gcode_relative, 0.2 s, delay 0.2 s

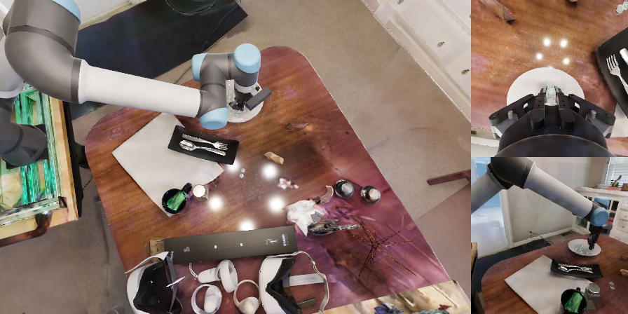R 802 -66 64, 0 0 -100, -92 -40 0, 16. Camera 637 -489 948, 8 26 -96, 96 -29 0

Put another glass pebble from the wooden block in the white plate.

G91 G1 X-0.5 Y-0.6 Z0.1 A0.0 B0.0 C0.0 S0.3
